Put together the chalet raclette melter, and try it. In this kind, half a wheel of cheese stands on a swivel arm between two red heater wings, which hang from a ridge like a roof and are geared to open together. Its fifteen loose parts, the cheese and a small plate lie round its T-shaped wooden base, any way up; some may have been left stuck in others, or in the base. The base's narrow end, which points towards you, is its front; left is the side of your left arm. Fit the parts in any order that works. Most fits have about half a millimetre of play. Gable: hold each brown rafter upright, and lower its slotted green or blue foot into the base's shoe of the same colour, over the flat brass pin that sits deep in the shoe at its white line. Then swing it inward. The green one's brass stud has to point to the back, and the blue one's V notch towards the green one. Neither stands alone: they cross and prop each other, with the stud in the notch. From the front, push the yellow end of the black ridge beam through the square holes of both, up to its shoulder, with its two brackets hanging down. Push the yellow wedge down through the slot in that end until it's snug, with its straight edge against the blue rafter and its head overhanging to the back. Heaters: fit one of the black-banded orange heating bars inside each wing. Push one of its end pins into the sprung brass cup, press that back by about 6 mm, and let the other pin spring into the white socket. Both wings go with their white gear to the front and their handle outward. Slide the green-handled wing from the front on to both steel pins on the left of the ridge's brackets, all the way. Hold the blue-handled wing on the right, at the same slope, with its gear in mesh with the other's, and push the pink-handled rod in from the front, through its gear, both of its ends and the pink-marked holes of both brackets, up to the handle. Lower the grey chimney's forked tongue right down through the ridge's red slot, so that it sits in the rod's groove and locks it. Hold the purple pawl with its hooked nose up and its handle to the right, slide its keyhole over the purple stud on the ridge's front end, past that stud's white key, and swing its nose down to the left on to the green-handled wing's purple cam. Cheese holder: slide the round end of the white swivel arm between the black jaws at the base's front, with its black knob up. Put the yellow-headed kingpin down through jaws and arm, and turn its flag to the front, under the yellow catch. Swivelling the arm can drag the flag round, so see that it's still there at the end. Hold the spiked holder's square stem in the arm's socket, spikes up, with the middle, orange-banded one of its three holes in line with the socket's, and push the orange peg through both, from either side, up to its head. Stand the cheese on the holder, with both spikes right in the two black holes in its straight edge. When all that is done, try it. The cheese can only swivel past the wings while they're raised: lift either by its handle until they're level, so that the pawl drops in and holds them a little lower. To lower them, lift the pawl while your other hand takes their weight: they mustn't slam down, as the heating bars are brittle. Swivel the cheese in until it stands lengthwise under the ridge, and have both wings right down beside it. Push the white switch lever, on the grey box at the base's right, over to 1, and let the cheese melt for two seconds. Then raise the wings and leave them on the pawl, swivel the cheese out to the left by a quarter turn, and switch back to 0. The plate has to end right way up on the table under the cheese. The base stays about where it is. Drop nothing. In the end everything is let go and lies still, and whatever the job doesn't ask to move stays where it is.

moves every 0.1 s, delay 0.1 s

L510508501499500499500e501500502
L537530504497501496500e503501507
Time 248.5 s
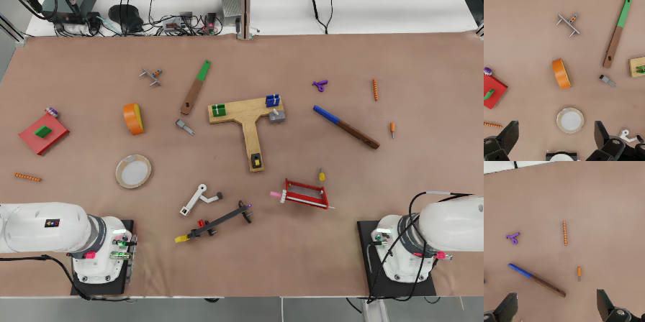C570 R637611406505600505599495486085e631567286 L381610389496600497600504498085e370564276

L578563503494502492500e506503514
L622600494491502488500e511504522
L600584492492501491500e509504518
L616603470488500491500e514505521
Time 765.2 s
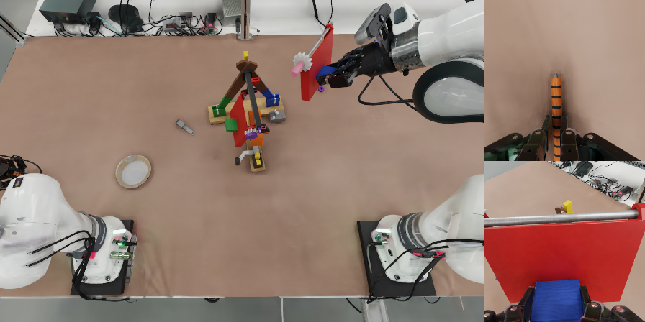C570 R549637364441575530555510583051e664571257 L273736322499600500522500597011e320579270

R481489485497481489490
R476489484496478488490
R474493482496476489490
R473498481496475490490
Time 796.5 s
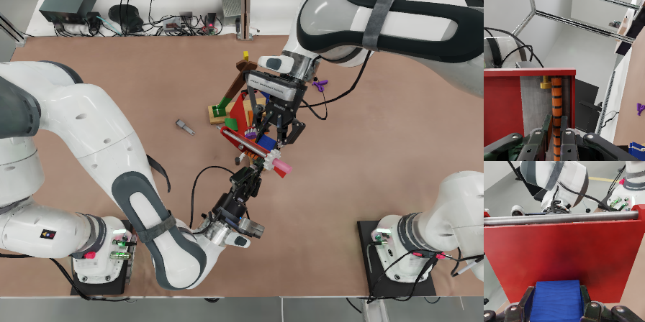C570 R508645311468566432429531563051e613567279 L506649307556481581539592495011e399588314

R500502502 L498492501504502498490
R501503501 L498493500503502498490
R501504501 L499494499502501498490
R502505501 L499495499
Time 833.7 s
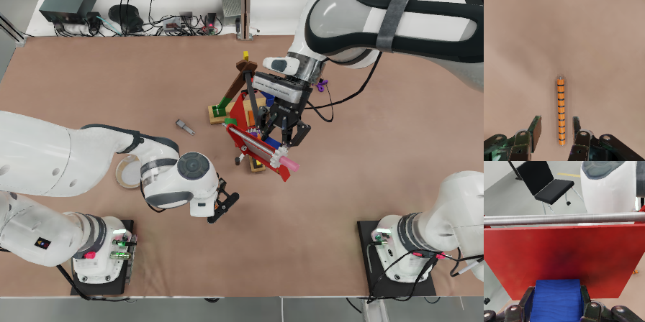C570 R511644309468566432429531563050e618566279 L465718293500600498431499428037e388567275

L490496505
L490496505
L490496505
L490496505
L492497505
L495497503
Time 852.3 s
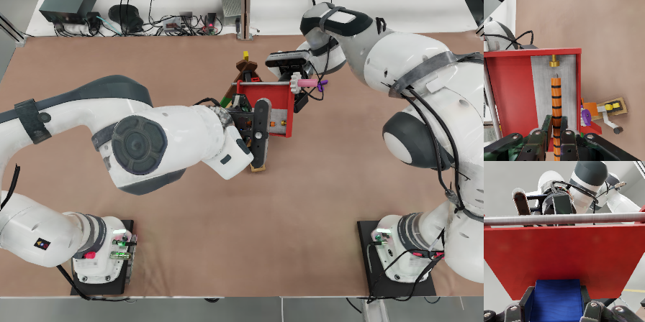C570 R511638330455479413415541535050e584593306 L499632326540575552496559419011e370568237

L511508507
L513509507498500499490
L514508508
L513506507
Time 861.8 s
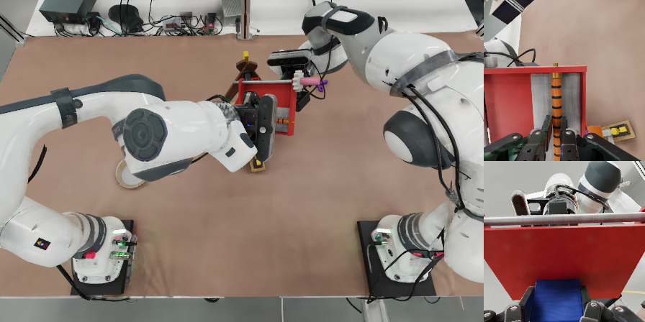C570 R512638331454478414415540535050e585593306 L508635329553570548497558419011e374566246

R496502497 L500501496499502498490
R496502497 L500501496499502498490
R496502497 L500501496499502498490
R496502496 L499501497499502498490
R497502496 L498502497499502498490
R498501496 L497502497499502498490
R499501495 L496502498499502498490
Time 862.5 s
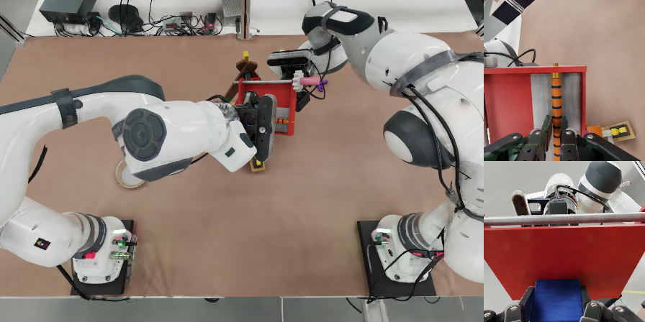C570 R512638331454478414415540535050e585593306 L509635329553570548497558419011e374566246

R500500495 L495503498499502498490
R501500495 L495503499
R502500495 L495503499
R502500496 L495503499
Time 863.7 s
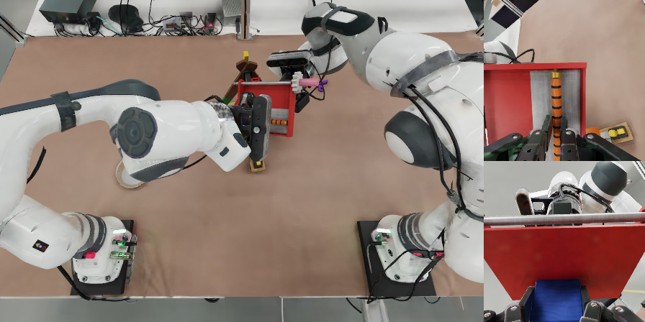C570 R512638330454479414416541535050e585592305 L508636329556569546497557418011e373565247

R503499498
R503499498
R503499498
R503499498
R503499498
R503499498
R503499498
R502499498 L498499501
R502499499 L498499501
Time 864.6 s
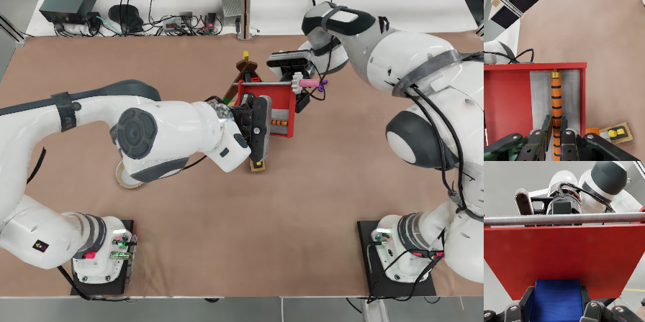C570 R512638330454480413416541535050e585592305 L508636328556569546497557418011e372565247

R502499499 L498499501
R502499499 L498499501
R502499499 L498499501
R502499499 L498499501
R502499499 L498499501
R502499499 L498500501
R502499499 L498500501
L498500502
L498500502
L497500502500499502490
L497500501
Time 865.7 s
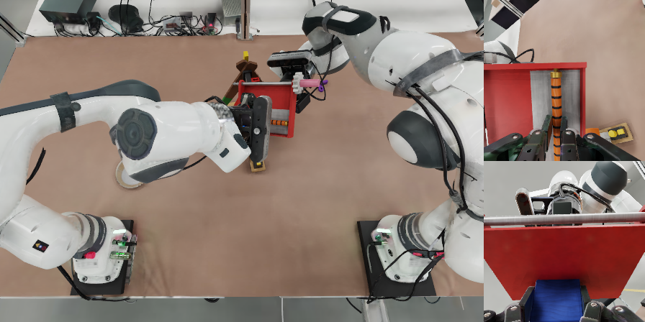C570 R512638330454480414416541535050e586591305 L508635328556569546497557418011e372565247

L497499501500498503490
L496499501500497504490
L497498502500497504490
L498498503500498503490
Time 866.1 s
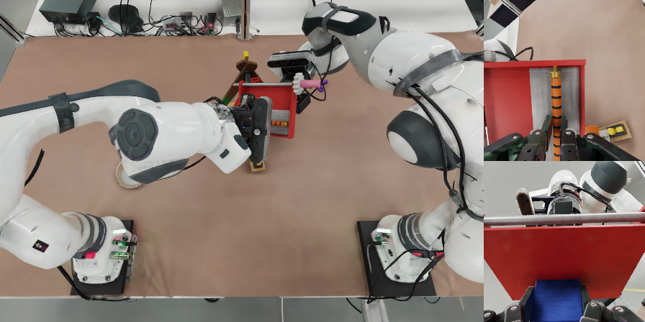C570 R512638329455479413415541535050e586591305 L507636327554570546496557418011e372565246

L500498503
R500501502 L499499504
R500501502 L499499504
R500501502 L499499504
R500501502 L499499504
R500501502 L499499504
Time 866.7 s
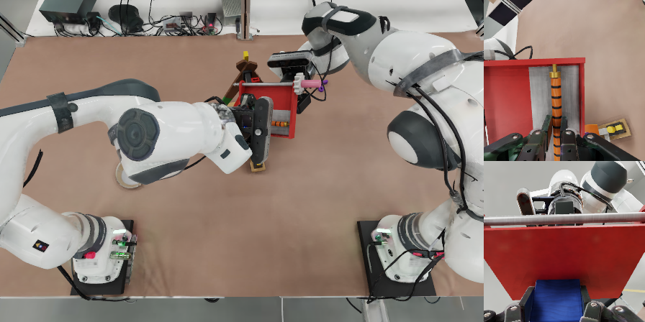C570 R513637329455479413415540534050e586591305 L507635327554571546495557418011e372566246

R500501502 L499499504
R500501502 L500499504
R500501502 L499499504
R500501502 L499499503
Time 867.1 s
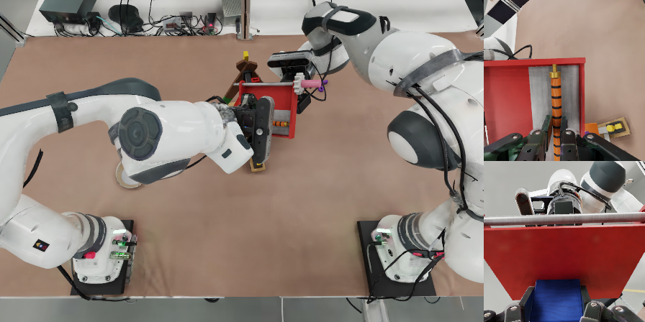C570 R513637329455479413415540534050e586591305 L507635327552571546495557418011e372566246

R500501502 L499499503
R500501502 L499499503
R500501502 L500500501
R500501502 L500500500
R500501502 L500500500501500500522
R499501502 L500500499501500500522
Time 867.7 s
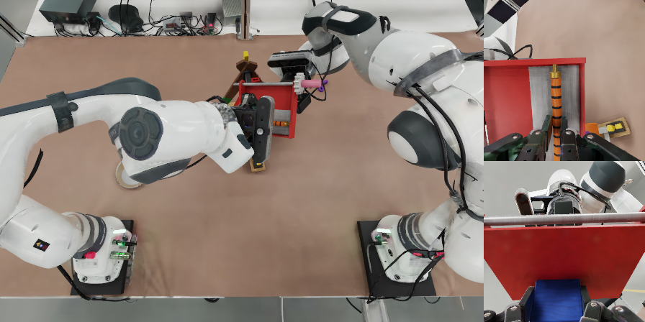C570 R513637329455479413415540534050e586591305 L507635327552571547495557418011e373566245

R499501502 L500500499500500500522
L501499499501500499512
R498501499 L501499498
R497501498 L502498498
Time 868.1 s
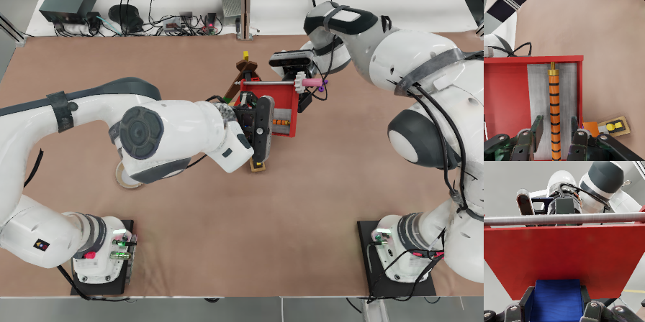C570 R513638330454479414416540535050e586591305 L507636328552572547495557418033e373566245

R497500498 L502499498
R497500498 L502498498
R497501498 L502499497
R497500498 L502499497
R497500498 L502499497
R497500498 L498494494
R497501498 L495489491
R497501498 L489481485
R497500498 L483476480
R497500498 L479473476
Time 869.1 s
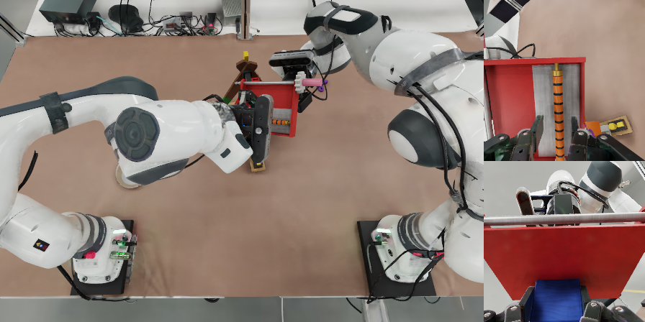C570 R513638330454479414416540535050e586591305 L506633327552571548496558419033e371566243

R497501498 L476472474
R497501498 L481482480
R497500498 L487492486499503500500
R497500498 L493501491498503500500
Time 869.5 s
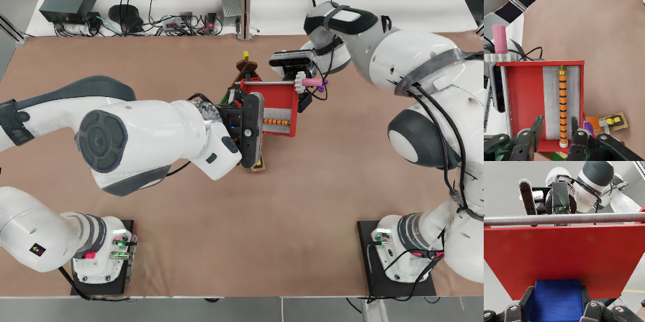C570 R513638330454479414416540535050e586591305 L500624322551570550498559419033e364568237

R497501498 L497506494498503500500
R497501498 L500507494497503500500
R497500498 L501506494497504500500
R497500498 L501505494498504500500
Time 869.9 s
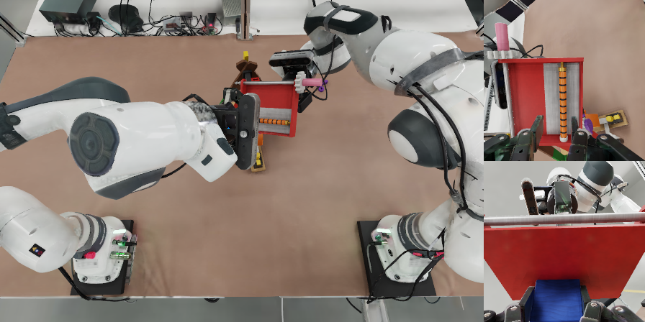C570 R513638330454479414416540535050e586591305 L499623322551570550498559419033e362569236

R497501498 L501505494498504500500
R497501498 L501505493498504499500
R497500498 L501505493497503499500
R497500498 L502505493497503499500
R497501498 L502504493498503499500
R497501498 L502504493498504499500
R497501498 L502504493498504499500
R497500498 L502504493498504499500
R497500498 L502504494498504499500
R497500498 L502504494498503499500
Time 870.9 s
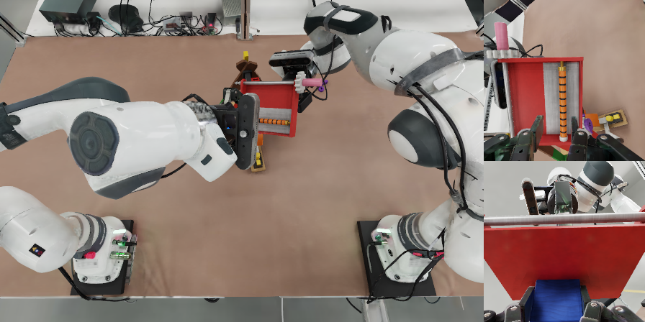C570 R513638330454479414416540535050e586591305 L499624322551570550497559419033e362569236

R497501498 L502504495498503499500
R497501498 L502503495498503499500
R497500498 L502503496498503499500
R497501499 L502503496
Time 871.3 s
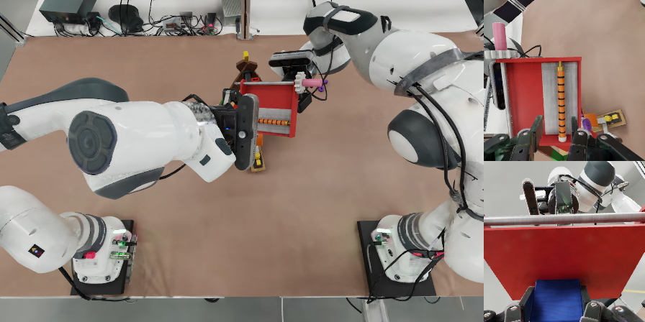C570 R513638330454479414415540535050e586591305 L499624321551571549497558419033e362568236

R498501499 L502503496
R498501499 L503503496
R498501499 L503503496
R498501499 L503503497
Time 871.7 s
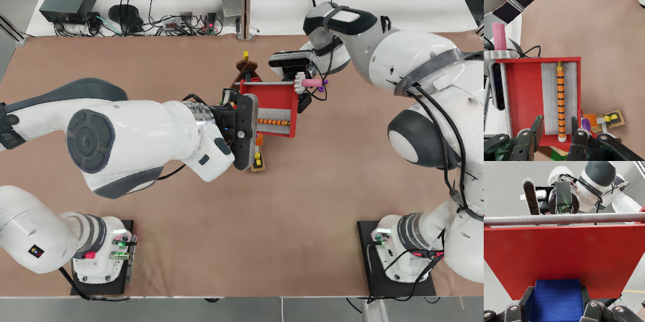C570 R513638330454479414415540535050e586591305 L498624321552571548496558419033e361568236

R498501499 L503503497
R498501500 L503503498
R498501500 L503502498
L503501499
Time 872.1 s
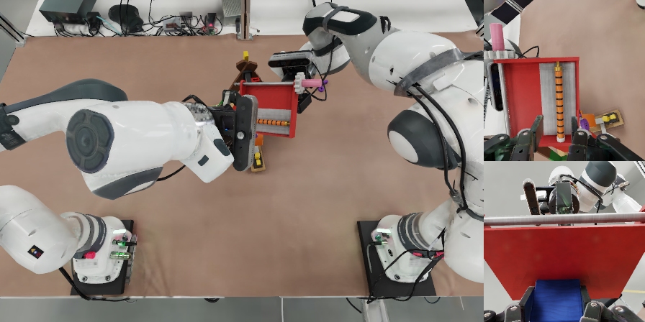C570 R513638329455479414415540535050e586591305 L498624320552571547496557418033e361568237

L503501499
L503501499
L497492492
L491484484
L495485471495500501505
L498490460491500503505
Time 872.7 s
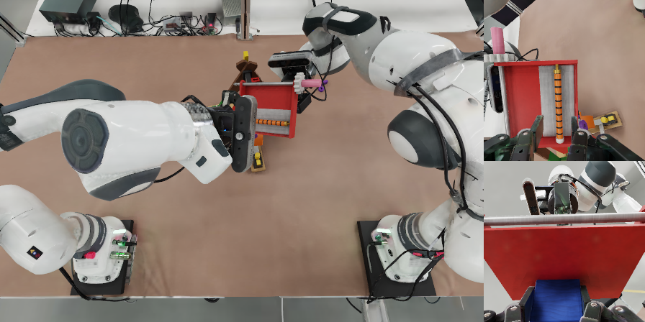C570 R513638329455479414415541535050e586591305 L498623318553571546495556418033e359569237

L505494453489499504505
L512504454487498505500
L516513457486497506500
L520520459484497507500
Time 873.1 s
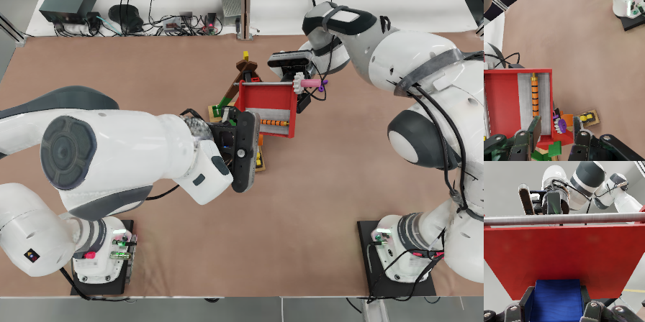C570 R512638329455479413415541535050e586591305 L498622305549578539493548413037e356569235

L520517472487498505500
R509501501502501499490 L523524476488497506500
R518501501505502497490 L523531478488496508500
R527502502507504496490 L524538475487496510500
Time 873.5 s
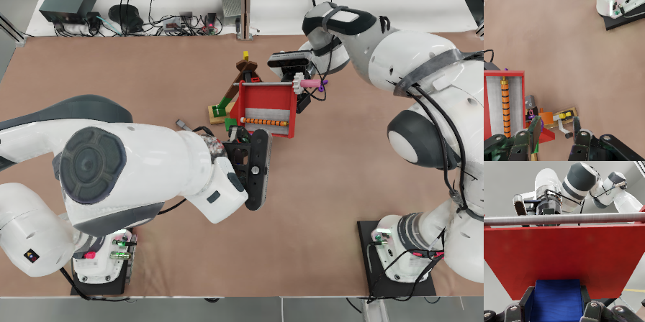C570 R513638330454480413416541535050e586591305 L500628296543584531492538408037e359568237

R525498500506504497490 L522529482490497508500
R532496498508506497490 L521530487492496509500
R540496496510507496490 L518534491493495510500
R547498495512508495490 L517539491494494512500
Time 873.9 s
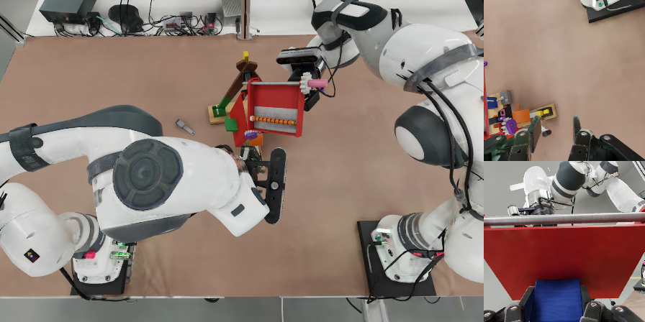C570 R520641332451489413419544540050e589588304 L503639288535591523491528404037e365566242

R538494493509507497490 L516530495496495509500
R535495494509507498490 L515532497497495510500
R533500494510507497490 L513535499498495511500
R535506495512507495490 L512540498499494513500
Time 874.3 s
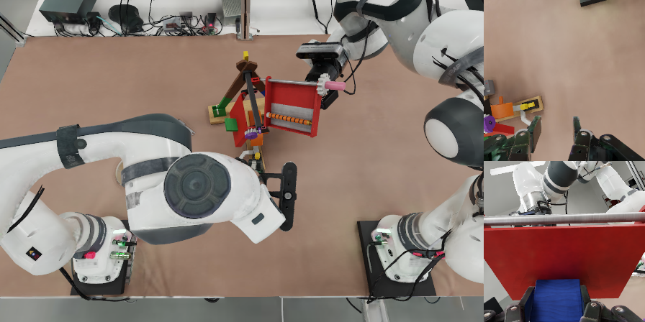C570 R530641334446502416425545549050e597581300 L504650284525595521492523403037e373565248

R528503493509506497490 L513531498499495509500
R526503494509506498490 L513532499499495509500
R526505494510506497490 L510535503501495511500
R528509496512506496490 L508540503502495513500
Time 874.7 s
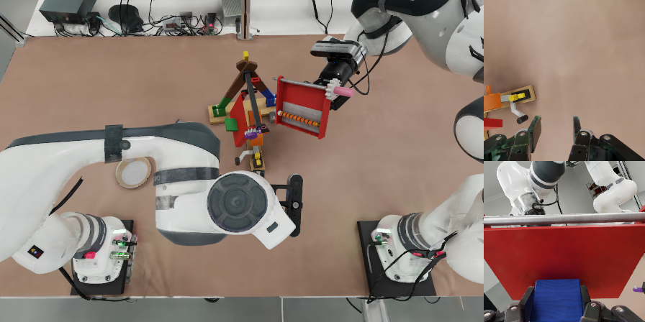C570 R538645336441515421432544559050e604575296 L504661283513597522493523403037e381565256

R523504494509505498490 L511531502501496509500
R522504495509505498490 L512533503501496509500
R521508496510506497490 L510536507504495510500
R522512498512506495490 L507540508506495511500
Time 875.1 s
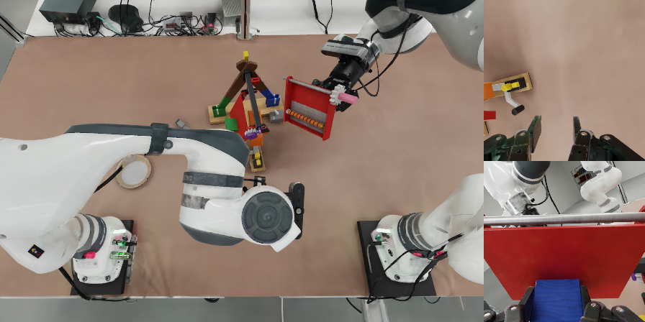C570 R544649339438528427439542568050e611571292 L502672284500597526493526404037e390567268

R521515500513507494490 L507543508508495512500
R520515501514508493490 L507545511510495513500
R516511498511507495490 L508538512509495511500
R512515500512507494490 L509536518513495510500
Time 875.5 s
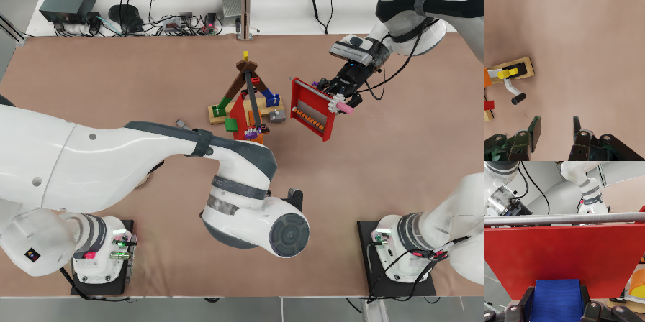C570 R549657344436545437449536578050e619568287 L499684286485593535492534406037e401572278

R510521503514508493490 L509535525516496510500
R505530507517509491490 L509530531520497510500
R500533508517509490490 L511527532522498509500
R498522500512506494490 L513519524517498505500
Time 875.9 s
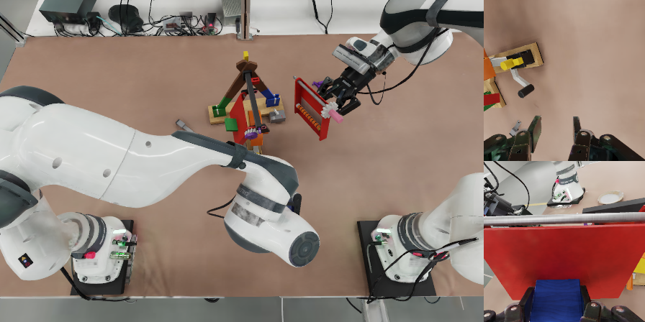C570 R552666350437561453461527588050e627566283 L496694293472583548489547413037e412580283

R495522500511505494490 L516513523516499503500
R493525504512505493490 L517507526517499503500
R493524505512505493490 L516503526517500502500
R488527505511505493490 L518502525518500501500
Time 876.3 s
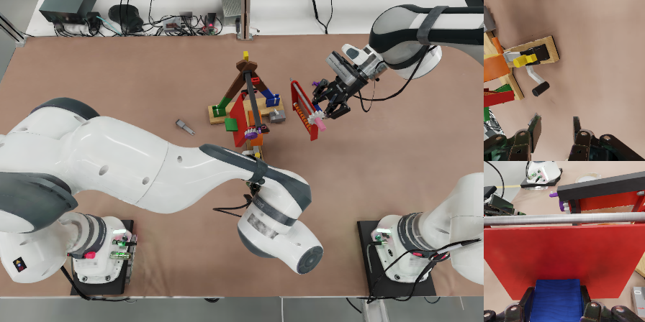C570 R550675355439573467470517594050e629566281 L497697300466572561485560421037e421586283

R485529506511504493490 L520501524519501500500
R484529508510504494490 L520501523518501500500
R480533511510504494490 L522498523519502500500
R476537513509505493490 L524496524520503499500
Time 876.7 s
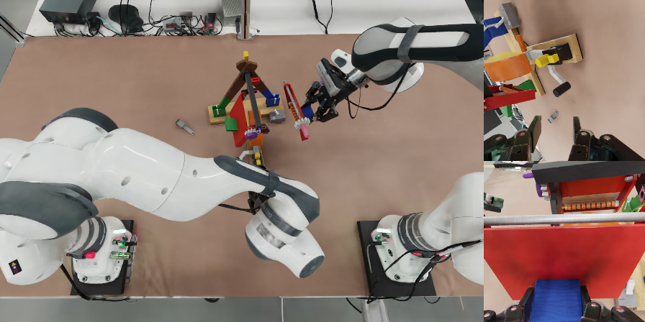C570 R545683359444580480477508597050e626566281 L499696307465559573481572433037e426590281

R479534512508504494490 L524496521519503498500
R475532511507503494490 L527492520521503498500
R472528513507502496490 L530488521523504497500
R469520511505501498490 L535484522525506496500
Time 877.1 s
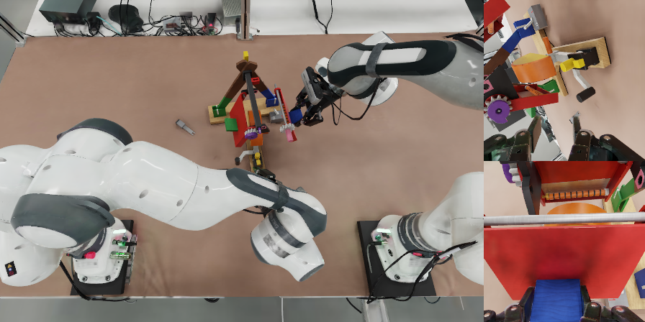C570 R538692362448585490483502599050e616568283 L502693313467544584478583448038e430595278

R468516509504499499490 L537482520526507495500
R477510506502498500490 L537482517525507494500
R487505505 L534484514522507494500
R495502503 L531487512519506494500
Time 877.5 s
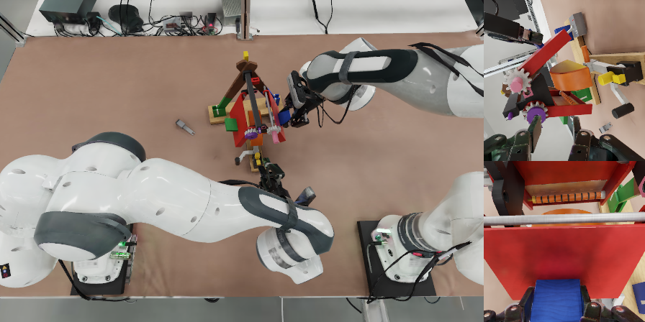C570 R530697365450586493484499599050e606570284 L510685319474523594477593471038e434599274

L524494508513504495500
R500498499 L521496507511504495500
R500498499 L520496507510504495500
R500498499 L520496506510504495500
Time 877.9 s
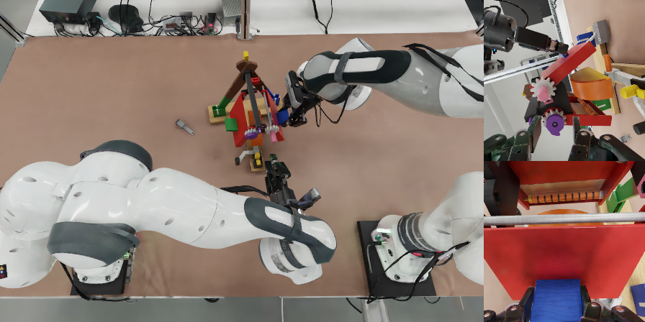C570 R529698365451587493484499599050e604571285 L515681321479512597478596483038e437602272

R501498499 L519497505509504495500
R501498499 L518499504509504496500
R501498499 L518500504509504496500
R501498499 L517500504509504496500
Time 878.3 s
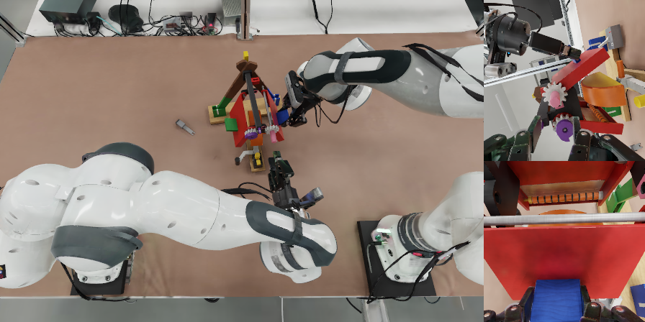C570 R529698365450587493484499599050e604571285 L517678323482506598479597490038e437603271

R501498499 L516501503508503496500
R501498499 L514503502506502496500
R501499498 L513504502504502496500
R501499498 L512505501504502497500
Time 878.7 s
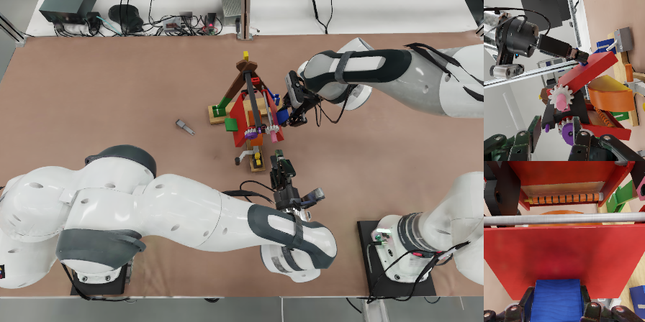C570 R529697366450586493483498599050e604571285 L519677323483502599480598495038e438604270

R501499498 L511505502504502497500
R501499498 L510506501503502497500
R501499498 L510506501503502497500
L510506501503502497500
L510506501503502497500
L510506501503502497500
